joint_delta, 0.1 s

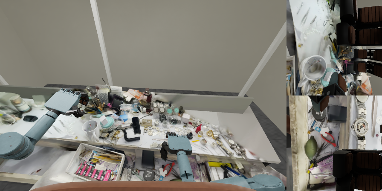R joints 129 -86 -17 82 -29 -93 -71, 384 -143 22, -24 12 -96, -83 49 27, 129, tips -77 -48 122, -117 -191 103, -93 -205 97, -14 -82 62, 5 -92 53. L joints -160 -38 8 117 43 -59 78, 508 330 251, 25 3 -97, 96 11 25, 36, tips -73 78 104, -75 122 111, -53 135 111, -12 83 62, 8 92 53. Torso joints 247. Base. Camera 57 0 698, 78 1 -63, 1 -100 -1

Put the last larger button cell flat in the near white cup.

R497502498498497502505502t500500500i500501500m500501500r500500500l500500500 L500500500500500500500501t500500500i500499500m500499500r500500500 B500500500
